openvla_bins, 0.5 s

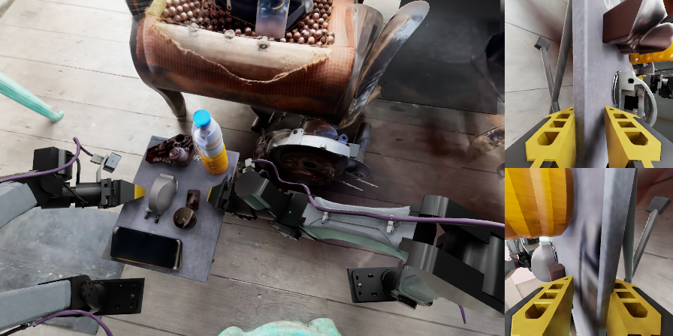R -91 79 628, -79 -2 61, 55 41 73, 31. L -293 64 629, 80 2 60, 59 -18 -79, 28. Camera 855, 1 -36 -93

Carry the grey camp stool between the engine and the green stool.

178 151 118 127 125 120 0 177 156 117 127 124 119 0
